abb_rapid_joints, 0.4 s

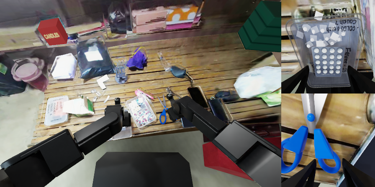R joints -17 20 45 -67 -30 -5 69, 468 -178 14, 0 0 -100, 43 -90 0, 48. L joints 14 -19 -57 86 39 55 -70, 411 126 52, 1 1 -100, 10 -100 -1, 72. Torso joints 122. Base. Camera 219 21 700, 51 0 -86, 1 -100 1
T_ROB_R: MoveAbsJ [-17.2,20.2,44.7,-67.4,-30.4,-5.0,68.6], vmax, fine, tool0;
T_ROB_R: g_MoveTo 48.0;
T_ROB_L: MoveAbsJ [14.4,-18.9,-56.8,85.6,38.6,55.2,-70.1], vmax, fine, tool0;
T_ROB_L: g_MoveTo 71.9;
Set_torso [122.0];
Set_base [0.0,0.0,0.0];

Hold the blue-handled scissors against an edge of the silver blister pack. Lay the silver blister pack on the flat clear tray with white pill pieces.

T_ROB_R: MoveAbsJ [-17.2,20.2,44.7,-67.7,-30.5,-4.9,69.0], vmax, fine, tool0;
T_ROB_R: g_MoveTo 49.1;
T_ROB_L: MoveAbsJ [14.4,-18.9,-56.8,85.6,38.6,55.9,-71.0], vmax, fine, tool0;
T_ROB_L: g_MoveTo 72.4;
Set_base [-0.2,0.1,0.0];
